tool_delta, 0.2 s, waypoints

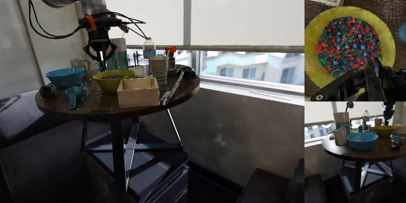R -206 132 718, 0 100 0, -95 0 -32, 8. Camera 235, -2 38 92, 100 6 0

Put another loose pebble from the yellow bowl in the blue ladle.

R521586494500500504492
